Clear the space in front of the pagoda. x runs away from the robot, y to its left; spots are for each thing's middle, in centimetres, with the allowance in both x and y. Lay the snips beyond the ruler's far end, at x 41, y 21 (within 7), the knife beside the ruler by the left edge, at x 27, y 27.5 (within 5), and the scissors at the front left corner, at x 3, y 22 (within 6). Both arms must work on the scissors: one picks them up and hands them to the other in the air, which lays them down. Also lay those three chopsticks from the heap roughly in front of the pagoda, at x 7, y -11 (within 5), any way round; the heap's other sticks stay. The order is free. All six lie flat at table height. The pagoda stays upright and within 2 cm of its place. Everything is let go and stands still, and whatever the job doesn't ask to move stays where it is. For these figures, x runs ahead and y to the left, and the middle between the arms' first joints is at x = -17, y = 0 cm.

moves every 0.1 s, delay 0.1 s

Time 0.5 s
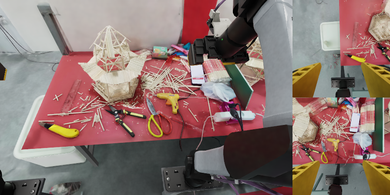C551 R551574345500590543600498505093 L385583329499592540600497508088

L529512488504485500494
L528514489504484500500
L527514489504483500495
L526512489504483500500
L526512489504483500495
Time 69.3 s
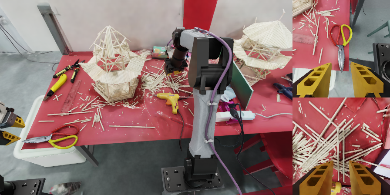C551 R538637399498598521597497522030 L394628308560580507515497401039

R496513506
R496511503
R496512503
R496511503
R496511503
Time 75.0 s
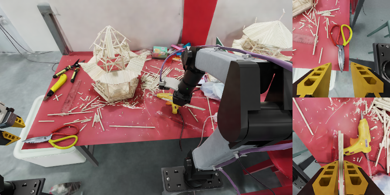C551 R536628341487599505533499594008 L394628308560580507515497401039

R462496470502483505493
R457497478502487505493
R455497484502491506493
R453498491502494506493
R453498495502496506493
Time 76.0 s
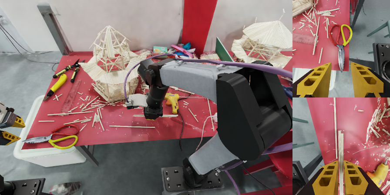C551 R506632328486599500502500600008 L394628308560580507515497401039

R453498511503496505493
R462505509502498504493
R468510510502499504493
R477513509502500504493
R482512510502500504493
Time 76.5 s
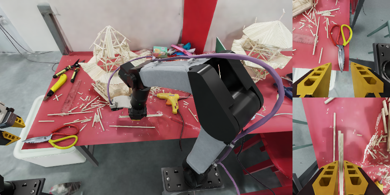C551 R493637329485599499496500600008 L394628308560580507515497401039

R486507508502500504493
R490508506502500503493
R492509503501500503493
R494511501
R496509499
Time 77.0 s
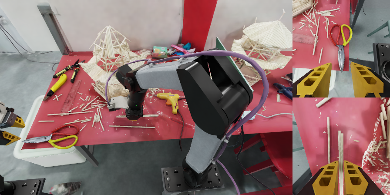C551 R490641332483598502497498600008 L394628308560580507515497401039

R496508499
R495508499
R496510499
R496511498
R496509499
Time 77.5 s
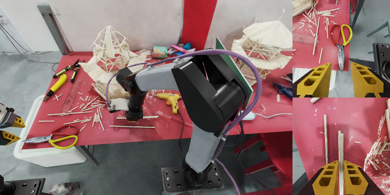C551 R489644332483598502497497600008 L394628308560580507515497401039

R496505499
R496503499
R497502498
R498502497
R498502496
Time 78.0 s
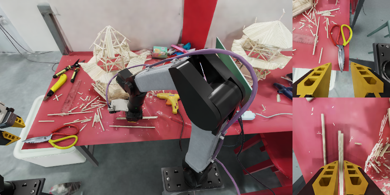C551 R489646333482598502497497600008 L394628308560580507515497401039

R498502496
R498501497
R498500498
R498500498
R498500498
R498500498
R499500498
hold
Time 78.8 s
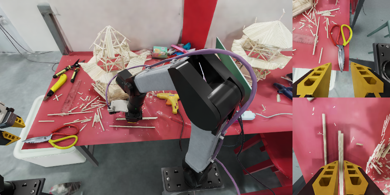C551 R489646332482598502497497600008 L394628308560580507515497401039

hold
hold
hold
hold
R500500501500500500516
R500500501500500500516
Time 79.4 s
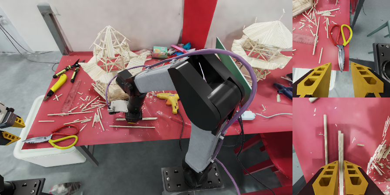C551 R488646332481598501496498600009 L394628308560580507515497401039

R500500501500500500513
hold
hold
hold
R500488501
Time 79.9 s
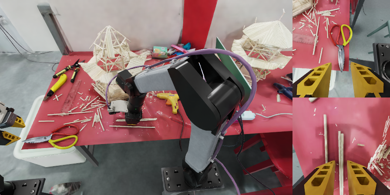C551 R488646332482598501496498600022 L394628308560580507515497401039

R500476501
R503463500
R505451499
R515447495502500501512
R524449490502500501512
R532455485501500500515
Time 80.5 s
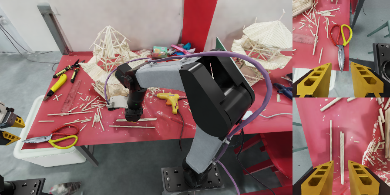C551 R490635330481598501497498600033 L394628308560580507515497401039

R536459483500499500509
R536465481499498499512
R535470479498498498508
R526480482498498498505
R517488486498498498500
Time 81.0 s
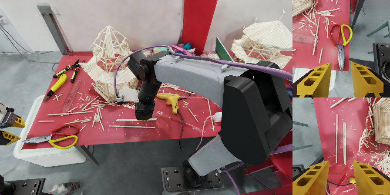C551 R500624328480598503498496600049 L394628308560580507515497401039

R511493489
R509495492
R508494493
R507494494
R506495495
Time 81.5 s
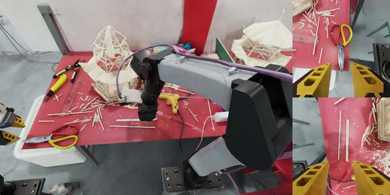C551 R502622326481598502497498600049 L394628308560580507515497401039

R504496497
R502499498
hold
hold
hold
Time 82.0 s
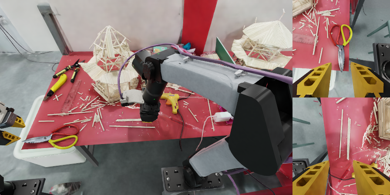C551 R503621324482598501496498600049 L394628308560580507515497401039

hold
hold
hold
hold
hold
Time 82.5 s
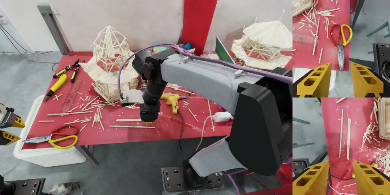C551 R503621324482598501496498600049 L394628308560580507515497401039

hold
hold
hold
hold
hold
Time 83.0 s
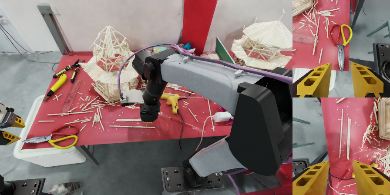C551 R503621324482598501496498600049 L394628308560580507515497401039

done
